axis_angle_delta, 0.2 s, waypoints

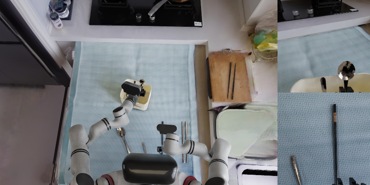R 191 -97 62, 1 0 -100, -2 -100 0, 18. L 542 46 112, 70 -26 -67, -35 -94 0, 8. Camera 37 22 1385, 35 2 -94, 3 -100 -1

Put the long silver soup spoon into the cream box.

right position: -0.8 1.1 -0.2; rotation: 0.02 0.78 0.63 0.6; gripper: 1.7
left position: -0.1 -0.2 -0.2; rotation: 0.01 0.18 -0.98 0.4; gripper: 2.3
